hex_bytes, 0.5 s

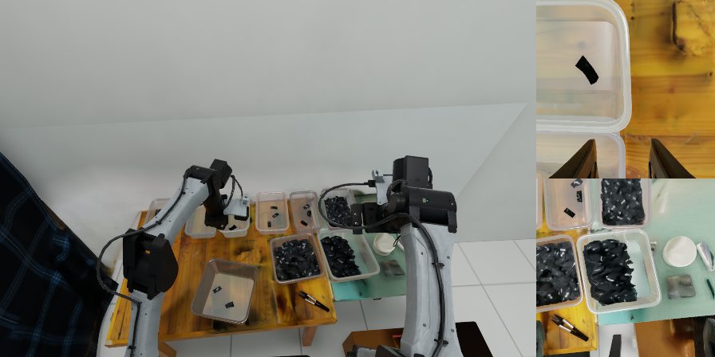R 243 573 378, 0 88 48, 100 0 1, 98. L -177 766 510, 5 100 8, 5 8 -100, 33. Camera 887, -2 74 68, 100 3 0

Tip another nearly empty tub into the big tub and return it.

80080080080080080000089F8228497F6807816AA3
